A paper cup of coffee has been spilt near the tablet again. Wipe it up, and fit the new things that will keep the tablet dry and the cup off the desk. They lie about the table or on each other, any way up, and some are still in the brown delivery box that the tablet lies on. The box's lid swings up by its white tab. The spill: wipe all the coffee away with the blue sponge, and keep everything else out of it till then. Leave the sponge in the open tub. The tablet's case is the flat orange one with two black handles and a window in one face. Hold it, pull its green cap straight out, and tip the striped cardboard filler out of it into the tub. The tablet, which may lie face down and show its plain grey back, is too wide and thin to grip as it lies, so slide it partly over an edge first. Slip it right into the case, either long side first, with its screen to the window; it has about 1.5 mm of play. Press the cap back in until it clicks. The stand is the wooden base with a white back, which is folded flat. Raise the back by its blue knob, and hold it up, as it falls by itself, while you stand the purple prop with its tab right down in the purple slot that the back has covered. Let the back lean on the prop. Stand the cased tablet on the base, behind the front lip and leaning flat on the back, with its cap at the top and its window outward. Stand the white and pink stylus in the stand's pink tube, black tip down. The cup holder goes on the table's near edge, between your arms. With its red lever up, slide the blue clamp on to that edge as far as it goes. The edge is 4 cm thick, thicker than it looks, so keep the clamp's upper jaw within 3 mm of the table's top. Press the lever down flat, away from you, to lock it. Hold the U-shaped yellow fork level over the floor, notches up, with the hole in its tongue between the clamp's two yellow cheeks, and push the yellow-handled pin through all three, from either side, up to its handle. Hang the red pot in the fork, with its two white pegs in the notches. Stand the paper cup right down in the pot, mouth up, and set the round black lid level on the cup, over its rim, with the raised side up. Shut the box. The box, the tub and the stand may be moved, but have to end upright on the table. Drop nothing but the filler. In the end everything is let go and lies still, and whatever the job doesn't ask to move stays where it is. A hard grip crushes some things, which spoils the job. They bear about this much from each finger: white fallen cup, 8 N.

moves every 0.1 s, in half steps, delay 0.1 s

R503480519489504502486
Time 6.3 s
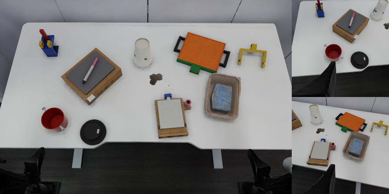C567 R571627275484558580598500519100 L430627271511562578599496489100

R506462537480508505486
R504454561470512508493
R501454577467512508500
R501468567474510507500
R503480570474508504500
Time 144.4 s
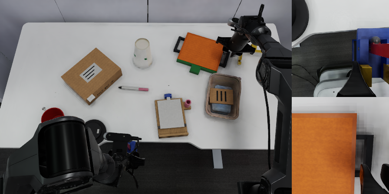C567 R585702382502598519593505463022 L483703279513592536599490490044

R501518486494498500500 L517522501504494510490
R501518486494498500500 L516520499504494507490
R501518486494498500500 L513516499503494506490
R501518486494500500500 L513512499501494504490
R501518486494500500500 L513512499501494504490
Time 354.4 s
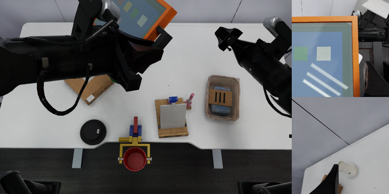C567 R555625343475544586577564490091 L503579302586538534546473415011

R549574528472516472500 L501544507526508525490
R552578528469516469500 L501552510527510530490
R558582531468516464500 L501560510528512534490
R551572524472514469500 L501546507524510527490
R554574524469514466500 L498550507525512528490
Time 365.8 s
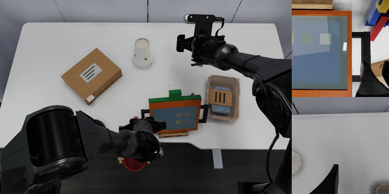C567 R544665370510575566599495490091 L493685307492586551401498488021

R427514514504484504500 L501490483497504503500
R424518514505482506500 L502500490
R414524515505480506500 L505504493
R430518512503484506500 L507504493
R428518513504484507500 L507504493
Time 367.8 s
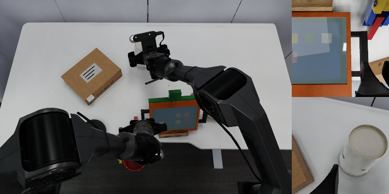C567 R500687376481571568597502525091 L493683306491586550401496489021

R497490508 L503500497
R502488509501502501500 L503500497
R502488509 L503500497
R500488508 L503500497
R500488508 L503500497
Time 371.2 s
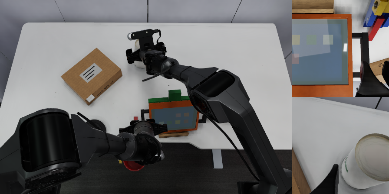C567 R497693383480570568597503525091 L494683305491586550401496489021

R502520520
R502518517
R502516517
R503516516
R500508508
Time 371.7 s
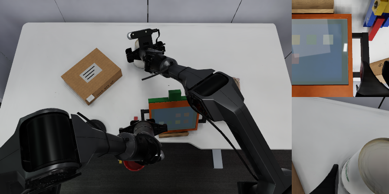C567 R497696386480570568597503526091 L494683305491586550401496489021

R494500503500500500500
R494498500501500501495
R494498500501498501495
R497500500501498501495
R500502500500498500495
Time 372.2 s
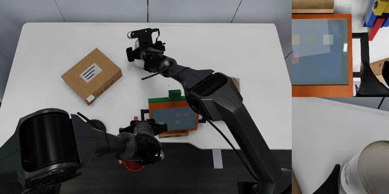C567 R497696387480570569597503525087 L494683305491586550401496489021

R500502500500500500495
R499502499500500500495
R499502499500500500495
R499502499500500500495
R499502499500498500495
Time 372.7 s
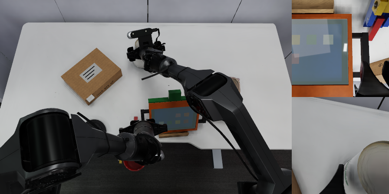C567 R497696387480570569597503525077 L494683305491586550401496489021

R499502499500498500495
R499502499500498500495
R499502499500500500495
R500502500500500500495
R500502500500500500495
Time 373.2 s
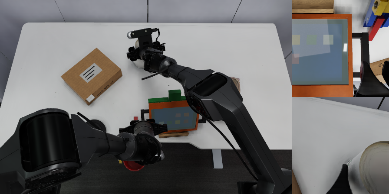C567 R497696387480570569597503525068 L494683305491586550401496489021

R499502499500500500495
R499502499500500500495
R499502499500500500495
R499502499500498500509
hold
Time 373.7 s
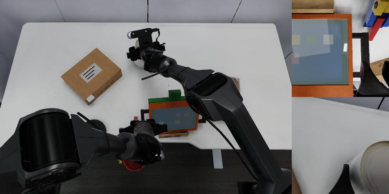C567 R497696387480570569597503525066 L494683305491586550401496489021

hold
hold
hold
R503470495497500500500 L494470505499492490540
R505438493 L487438509498482483540
R511404479491508505500 L484410515497474473540
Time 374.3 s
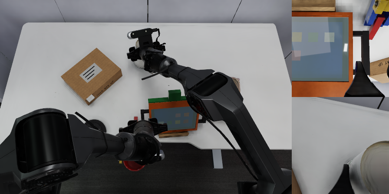C567 R497696386480571568597503525066 L494680305493587550401499488044

R513378470488516516500 L483400518496470469540
R522376459482524524500 L488394519496470466533
R528384453477528531500 L493394519496470463516
R527396449474528534500 L495396521495470461500
R527404446474526534500 L497394521494470460500
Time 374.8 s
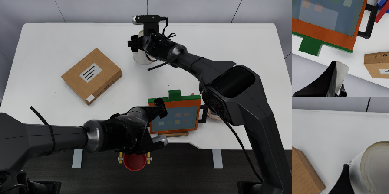C567 R500674378480576562598517511066 L493659308507588547408524470099

R527408446473524535500 L497396521494472460500
R526412448474524537500 L495398521494472460500
R523416447475522538500 L495402521492474461500
R521418449475520538500 L495404521491474460500
R520422450475518541500 L495404521491474460500
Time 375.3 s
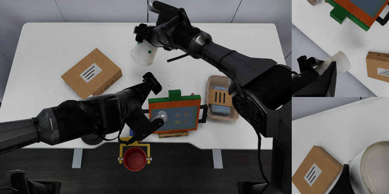C567 R504656367471580552591540489066 L492638311523586546426546452099

R520422450475518541500 L495404521490476458500
R520426450476516543500 L496406522487476458500
R517428450476516543500 L494408524487478458500
R517430450478514544500 L496410522485478460500
R515432451478514544500 L494412524484478458500
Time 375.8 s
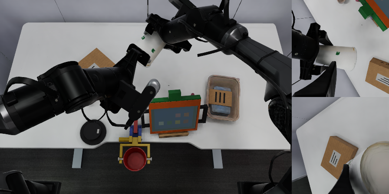C567 R507642356455579542574559469066 L490620315540580545450560437099

R515434451478514544500 L496418525484480458500
R515436454479514546500 L496422525484480458500
R515440454481514544500 L497430527481482458500
R515442454482512546500 L497438527480482456500
R512450460485510540500 L498456531477484459500
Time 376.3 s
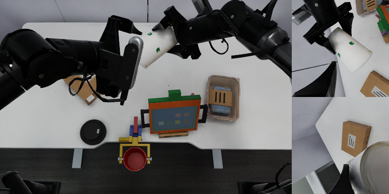C567 R510630345438569536550571451066 L489606319556572542477562425099

R509456468488510535500 L500472533474484462500
R502470485493506522500 L500492533469484463500
R497480497499504511500 L498510531465486464500
R497488503 L497522530464486465500
R498490504 L497532527462486467500
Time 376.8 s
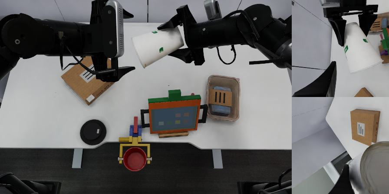C567 R511625341429561535536574443066 L489602325569562536502549413099

R498490504 L497542527461484468500
R500490503 L497546527462484470500
R500488503 L497550524463486471500
R498490504 L497548521469488474500
R498490504 L498542518473490479500
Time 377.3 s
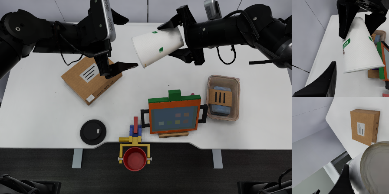C567 R511625341429561535536574443066 L488610329578555530520524405099

R498490504 L498528513482492486500
R500490503 L499524511485494489500
R499490501 L500522508485494492500
R500490503 L498524510485494492500
R500490503 L497526508485494492500
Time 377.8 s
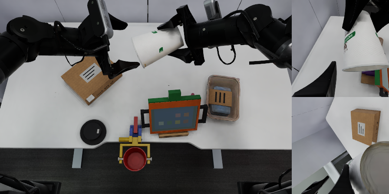C567 R511625341429561535536574443066 L488615331581551529526513404099

R500490503 L498522507489496494500
R500490503 L500510506495498497500
R500490503 L500498506
R500490503 L500496506499498499500
R500490503 L500496506
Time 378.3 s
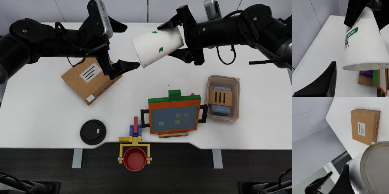C567 R511625341429561535536574443066 L488617332582550529528508404099

R500490503 L500498506
R500490503 L498498504
R500492503 L497498505
R500494503 L498498507
L498498507
L497498505
L497498505
L498498507
L500498506
L498498504
L497498505
L498498507
L516506515
L533516524501498499500
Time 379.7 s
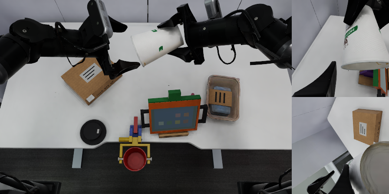C567 R511624341429560536535575444066 L488617332582550528528508404099

L544524528
L544526528
L531516520
L527512518
L526510517
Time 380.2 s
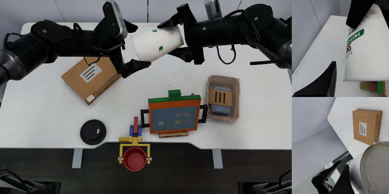C567 R511624341429560536535575444066 L495621335582550529529509405099

L523510517
L520510514
L519508512
L519508512
L516508512
